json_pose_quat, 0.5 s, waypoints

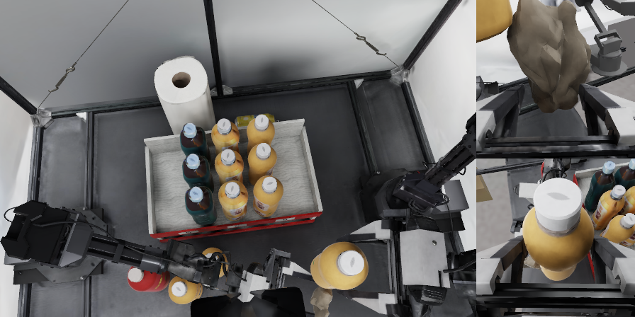R -163 -155 497, 16 76 -63, 98 -19 1, 66. L -209 -141 287, -32 -94 -9, -93 33 -12, 58. Camera -180 -4 1062, 34 -2 -94, -12 -99 -2
{"right": {"position": [-0.163, -0.155, 0.497], "rotation": [0.267, -0.696, -0.576, -0.335], "gripper": 0.066}, "left": {"position": [-0.209, -0.141, 0.287], "rotation": [0.524, 0.390, -0.625, 0.427], "gripper": 0.058}}

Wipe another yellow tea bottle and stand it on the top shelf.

{"right": {"gripper": 0.025}, "left": {"position": [-0.264, -0.126, 0.276], "rotation": [0.544, 0.360, -0.641, 0.405], "gripper": 0.017}}
